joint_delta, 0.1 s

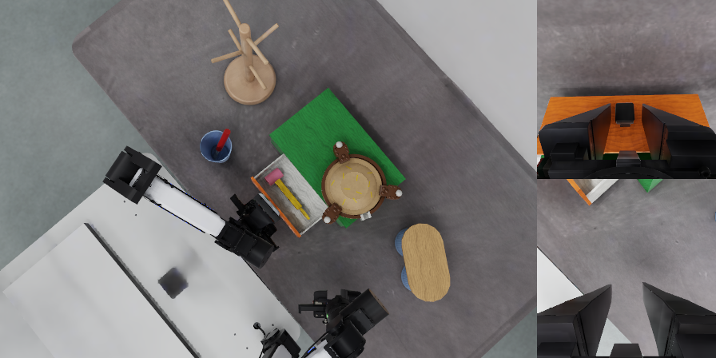R joints -1 63 66 -80 -11 131, 197 -274 183, 18 19 -97, 75 -66 1, 34. L joints -72 108 72 -41 -35 -66, 206 -30 55, 56 0 -83, 4 100 2, 33. Camera 176 -70 1286, 7 9 -99, 75 -66 0

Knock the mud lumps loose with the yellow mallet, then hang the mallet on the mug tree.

R500500500500500500501 L499498503499497498501
